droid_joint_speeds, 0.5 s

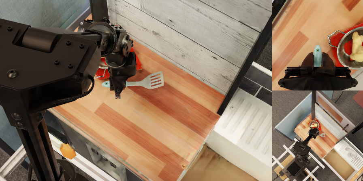R joints 19 13 40 4 37 65, 241 90 47, 1 2 -100, 75 66 2, 17. Camera 0 -132 660, 36 26 -89, 59 -81 0

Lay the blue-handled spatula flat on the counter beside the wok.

[-0.14, 0.23, -0.04, 0.02, -0.18, -0.16, 1.00]
